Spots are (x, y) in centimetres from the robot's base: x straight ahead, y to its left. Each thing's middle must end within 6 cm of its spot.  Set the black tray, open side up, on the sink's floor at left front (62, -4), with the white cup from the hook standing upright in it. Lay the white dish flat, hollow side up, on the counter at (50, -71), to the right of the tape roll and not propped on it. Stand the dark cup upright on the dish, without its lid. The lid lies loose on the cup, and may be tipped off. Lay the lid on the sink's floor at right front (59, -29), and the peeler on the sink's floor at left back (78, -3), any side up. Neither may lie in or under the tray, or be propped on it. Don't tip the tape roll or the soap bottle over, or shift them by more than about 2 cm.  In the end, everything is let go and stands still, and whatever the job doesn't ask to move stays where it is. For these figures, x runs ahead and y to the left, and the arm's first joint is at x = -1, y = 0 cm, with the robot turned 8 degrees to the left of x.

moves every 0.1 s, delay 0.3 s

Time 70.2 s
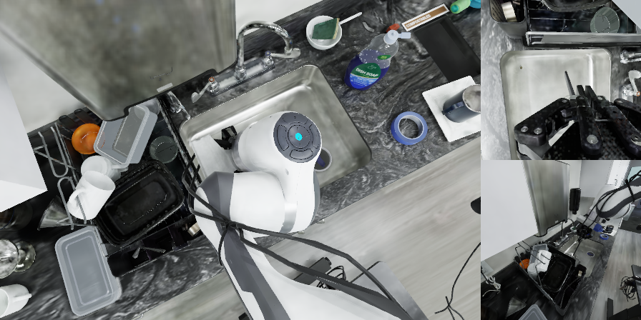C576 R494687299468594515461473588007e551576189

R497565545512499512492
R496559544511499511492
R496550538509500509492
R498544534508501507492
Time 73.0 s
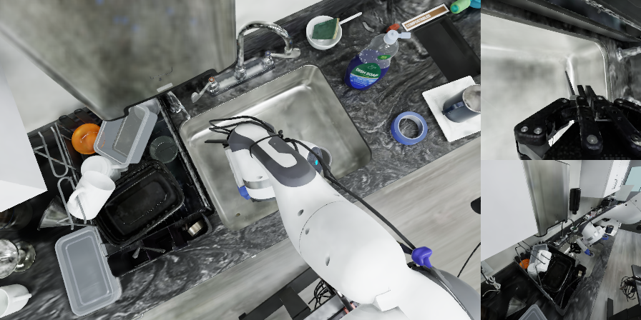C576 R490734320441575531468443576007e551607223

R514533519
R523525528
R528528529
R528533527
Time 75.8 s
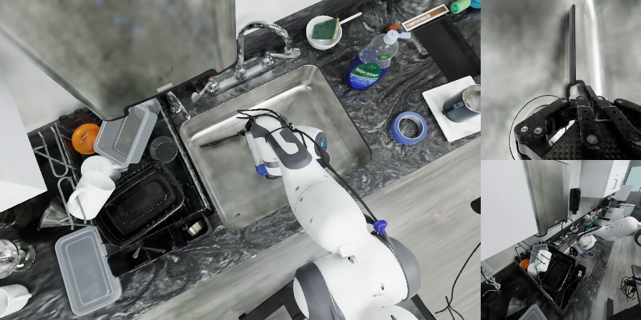C576 R504769342441574533470442576007e553647234

R501499500499500500519
R500493504500501501510
R500490506
R499491504
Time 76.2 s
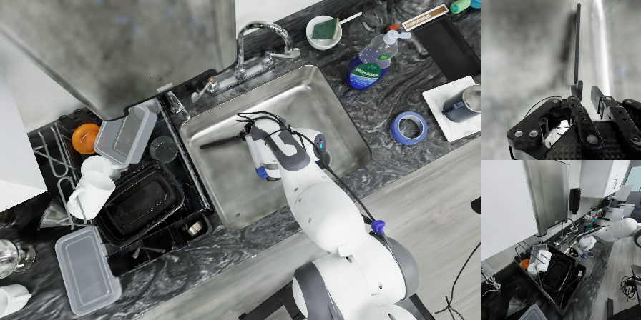C576 R505772340442575531469444576029e553648234

R500494502
R500496500
R501497499
R501497498
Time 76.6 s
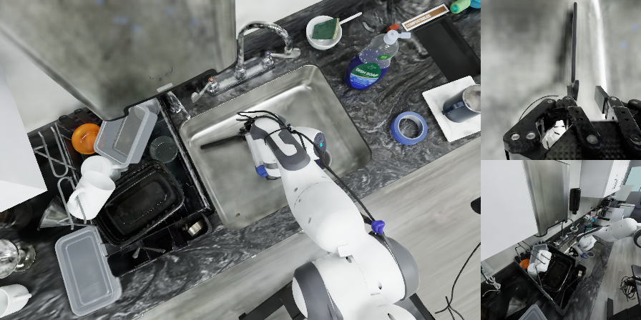C576 R504771342442575532469443576036e553648234

R501498498
R501499498
R501500497
R501500497
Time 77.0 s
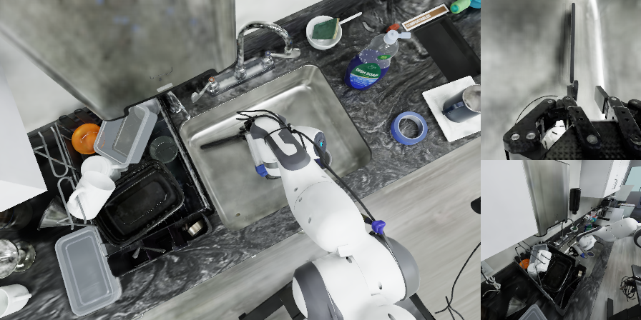C576 R504770342442574532469443576036e553648234

R501500497
R500499498
hold
hold
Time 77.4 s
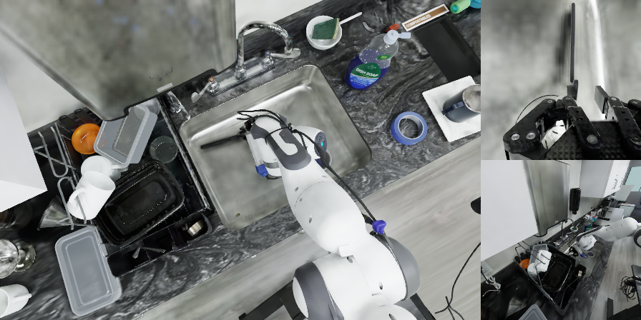C576 R505770342442574532470443576036e553648234

hold
hold
R504495498
R508489495
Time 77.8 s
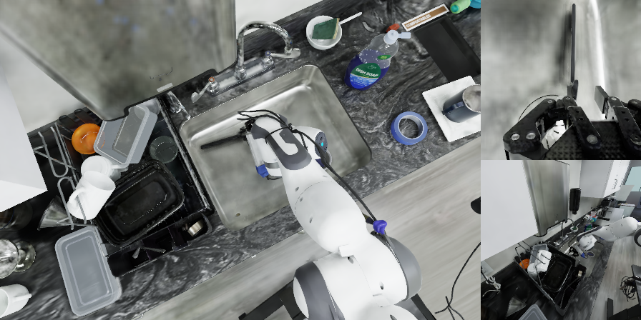C576 R505770342442575532470443577036e553647234

R517474489501498500500
R524460484502496499500
R516442475504488497500
R505428467506479494500
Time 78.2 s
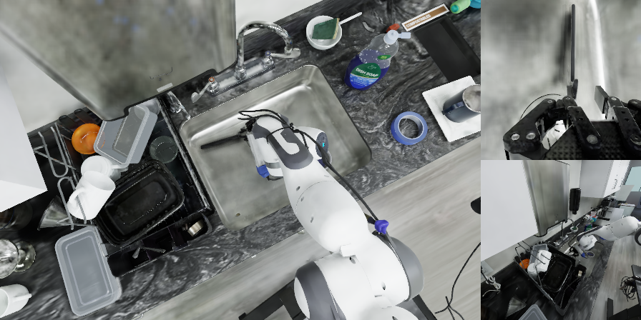C576 R506769341442575532470444577036e554644234

R493419460507472492500
R486417456508467489500
R486418454509466487500
R487421454509465486500
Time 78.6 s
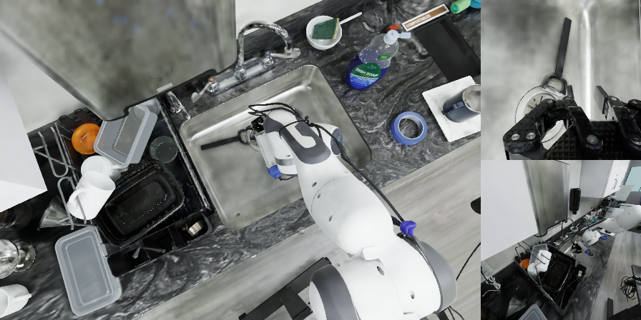C576 R510754337440574529461441570036e557628233

R488422455510465486500
R489423457510465486500
R489425460511465487505
R488426462511465487505e503454460
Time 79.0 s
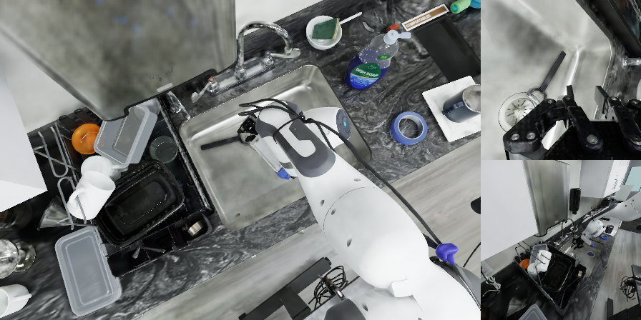C576 R503728326439578515435440547036e556607225

R482435464511465487500
R476442466512466487500
R464457467512466488500
R455469468512465488500
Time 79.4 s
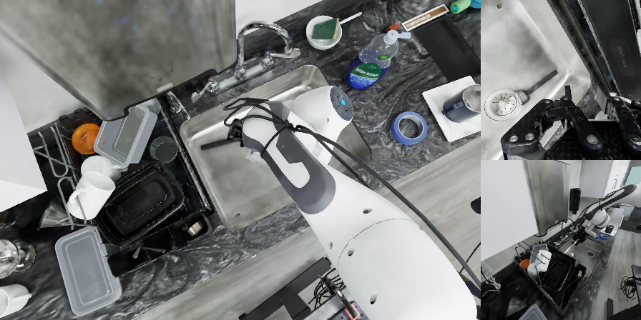C576 R498705314445583502418445515041e556591213

R447485471512466489500
R443497476512468490500
R444504483511472491500
R447506489510474492500
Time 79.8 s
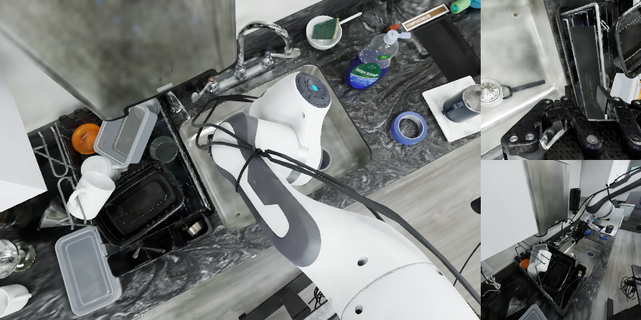C576 R487690302455589493413455481041e554584204

R454507498509478493500
R460507504508482494500
R469507510507486496500
R475506512506489497500
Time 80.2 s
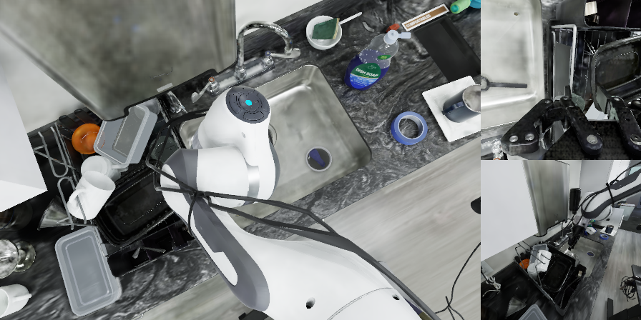C576 R471690290465593489419464454041e548584201

R482504515505493498500
R487502517504495499500
R490501517503496499500
R491501517503497499500
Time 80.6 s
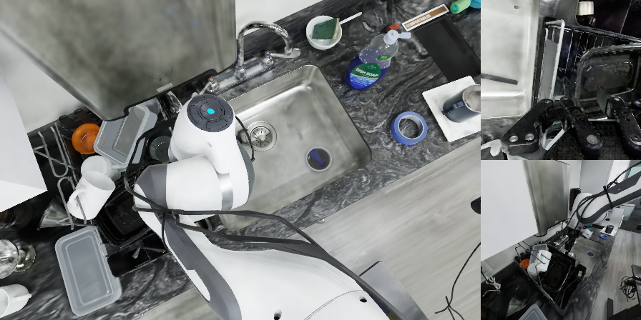C576 R464692287470595488424469443041e545585201

R491501517503497499500
R491501517503498499500
R491500516503498500500
R491498514503499500500
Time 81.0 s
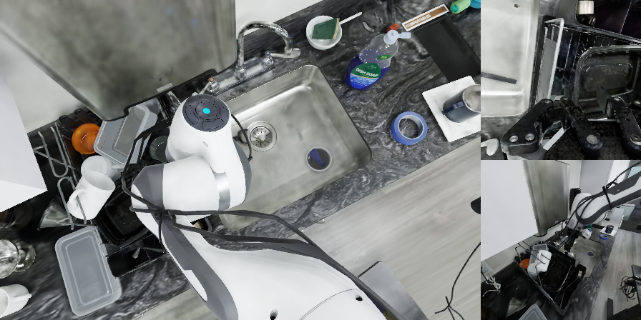C576 R463692287471595488425470441041e544586202

R493495510
R495494506
R497494501
R499496499
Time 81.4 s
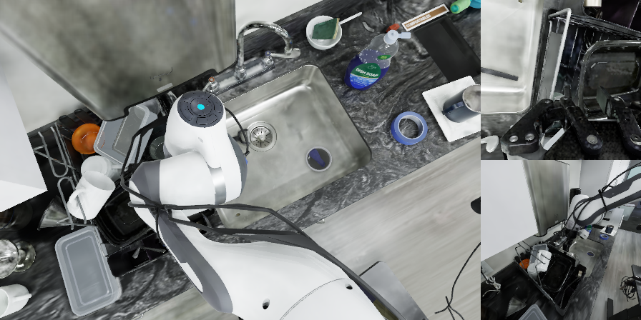C576 R462694290472595489426471439041e543588204

R501499498
R502500497
R502500498
R502500498
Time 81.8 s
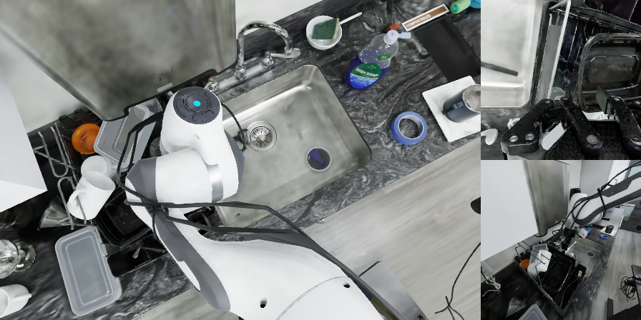C576 R461692292472595490426472439041e542589204

R502500498
R502500498
R502500498
R502500498
R502500498
R502499498
R502499499
R501498499
R501498499
hold
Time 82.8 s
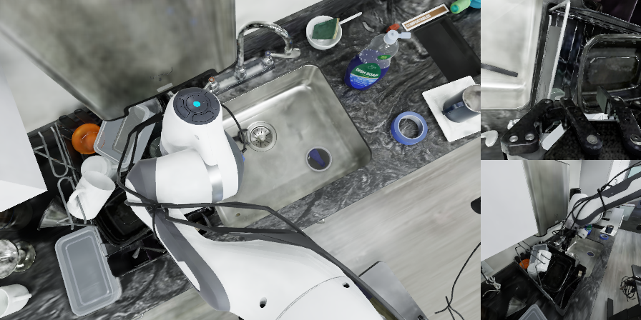C576 R461693291472595490426472439041e542589204

hold
hold
hold
hold
hold
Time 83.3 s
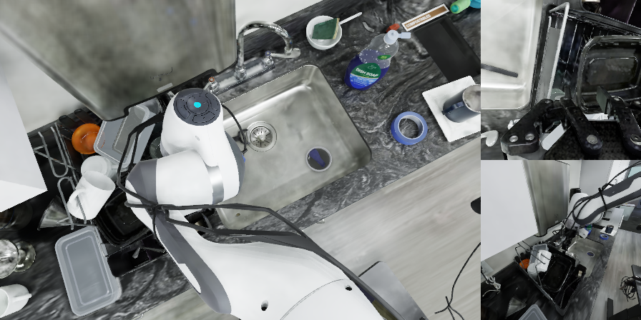C576 R461692291472595490426472439041e542589203

R499505501
R497509501
R494519499
R491528499500501501500
R488535500
R486538501
R485534503
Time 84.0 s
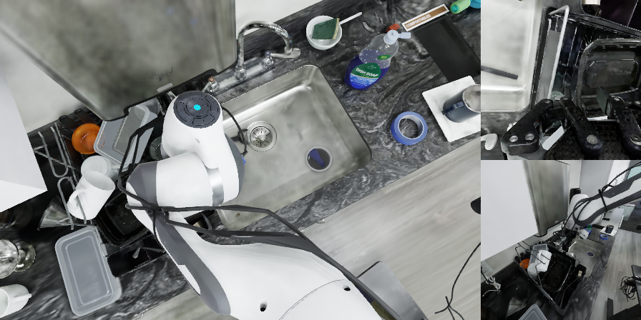C576 R461694289473596490426472439041e542589203

R485528503
R486520504
R487514504
R488508505500501503500
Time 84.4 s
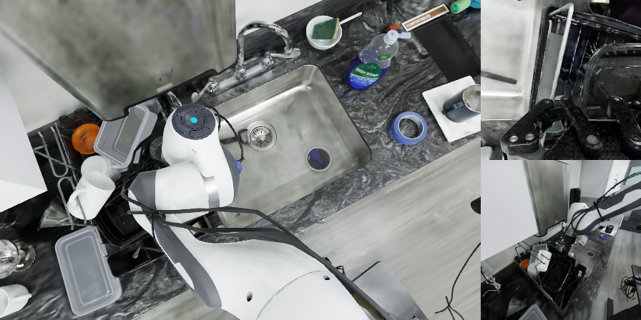C576 R460703288474596490425473439041e540591205

R489506505500501503500
R489504505500501503500
R489504506499501503500
R489504506499501503500
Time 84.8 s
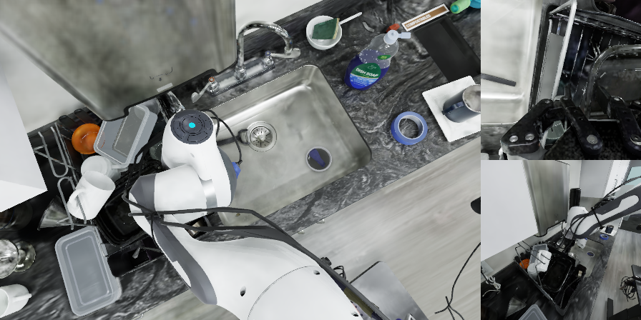C576 R460707288474596490425474439041e539593206

R490504506499501503500
R490504505500501503500
R492503505
R495502503
R498500502
hold
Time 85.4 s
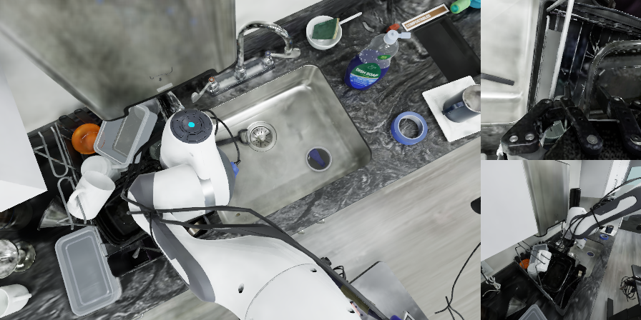C576 R457708288473596490425472440041e538594207

hold
hold
hold
hold
